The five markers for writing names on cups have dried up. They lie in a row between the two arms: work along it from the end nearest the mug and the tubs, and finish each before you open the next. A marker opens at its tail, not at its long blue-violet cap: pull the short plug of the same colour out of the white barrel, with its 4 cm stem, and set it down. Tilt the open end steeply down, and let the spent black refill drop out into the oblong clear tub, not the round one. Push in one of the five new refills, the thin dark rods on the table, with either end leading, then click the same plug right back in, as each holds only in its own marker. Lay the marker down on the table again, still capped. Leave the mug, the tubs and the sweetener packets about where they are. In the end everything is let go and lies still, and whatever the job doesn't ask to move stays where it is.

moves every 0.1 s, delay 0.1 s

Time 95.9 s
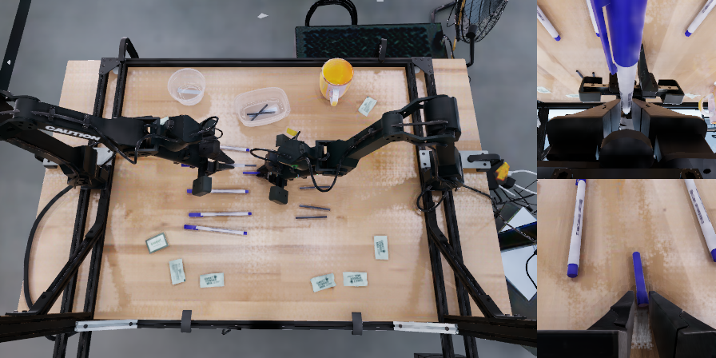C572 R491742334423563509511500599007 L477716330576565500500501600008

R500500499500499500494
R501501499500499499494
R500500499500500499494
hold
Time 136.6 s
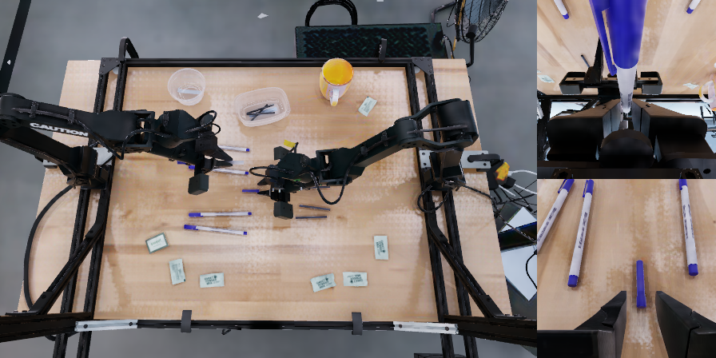C572 R493737321424564500500500600020 L477706328575566500500501600008

R537493503500498500500
R546495503
R553499503500497499500
R555502503
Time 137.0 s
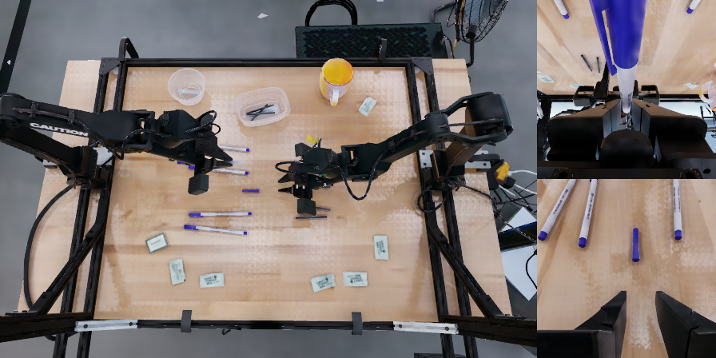C572 R511734322424565498498500600020 L477706328575566500500501600008

R554505503500498500500
R551508502
R544510502500498500500
R533509502
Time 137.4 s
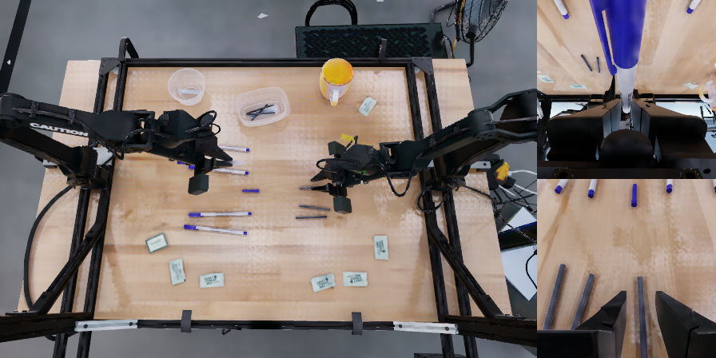C572 R531736323424565496495500600020 L477706328575566500500501600008

R520506501
R508503500
hold
hold
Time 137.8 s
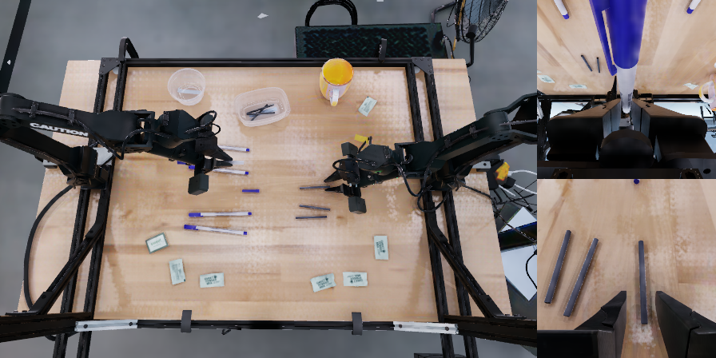C572 R536738323424564495494500600020 L477706328575566500500501600008

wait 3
R500504501
R499508503
R499511502
R500510501
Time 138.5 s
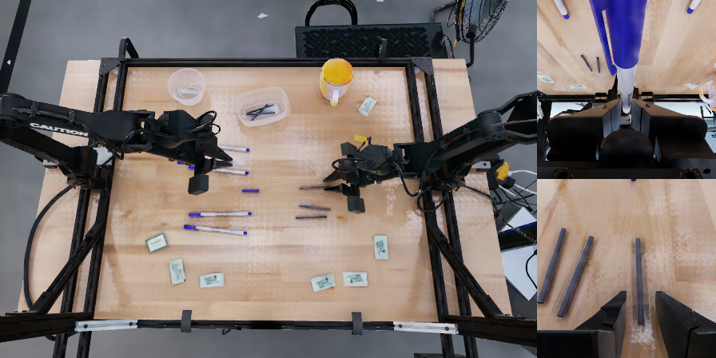C572 R536740325424564496495500600020 L477706328575566500500501600008

R501507500
R501505500
R500505500
R500504500
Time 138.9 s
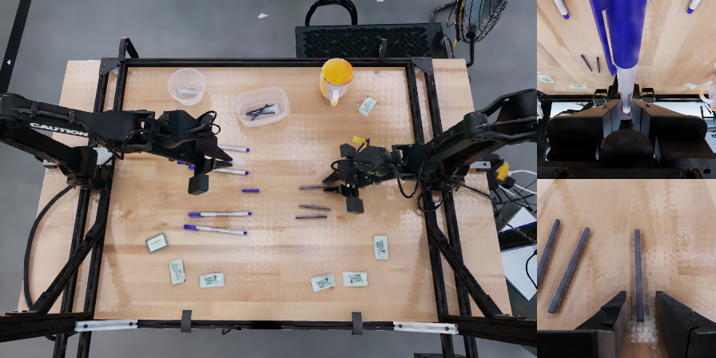C572 R535742324423564496494500600020 L477706328575566500500501600008

R501505500
R501504500
R502503500
R502503500500500498480
